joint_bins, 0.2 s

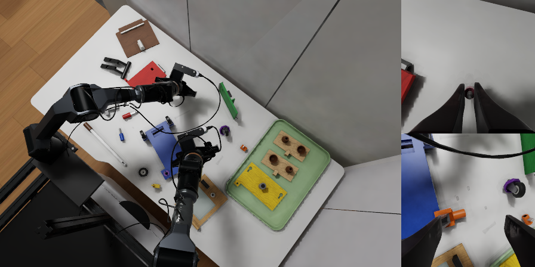R joints 30 95 -56 -5 31 -26, 326 -118 141, 36 20 -91, 83 -52 21, 75. L joints -30 137 -99 35 42 -71, 499 113 49, 47 16 -87, 30 -95 -1, 12. Camera 204 -239 1191, 16 14 -98, 64 -77 0

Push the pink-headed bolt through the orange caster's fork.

128 129 128 128 128 128 195 128 127 129 128 128 127 0
